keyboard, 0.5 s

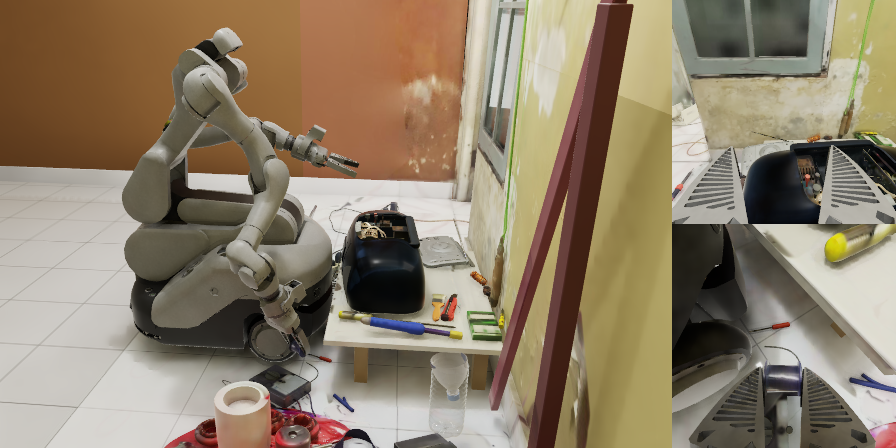R -110 952 1538, 29 90 32, 75 0 -67, 51. L 69 550 2080, 93 37 -9, -10 1 -100, 119. Camera 1065, 0 34 94, 100 0 0

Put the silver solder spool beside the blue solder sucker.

R> d18 r81 s6 i1 e18 l1 x41
